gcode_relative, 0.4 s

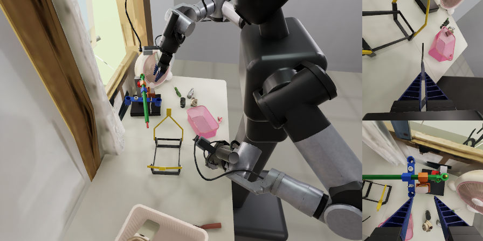R 443 -214 249, 46 15 -87, 33 -95 1, 57. L 147 90 96, 32 -67 -67, -49 -73 49, 10. Camera 215 637 828, 8 -70 -71, -99 -12 1

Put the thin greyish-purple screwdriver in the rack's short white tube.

T1 G91 G1 X0.0 Y0.0 Z0.0 A0.0 B0.0 C0.0 S58.3
T2 G91 G1 X51.0 Y-14.8 Z20.8 A-3.4 B6.9 C5.3 S0.0
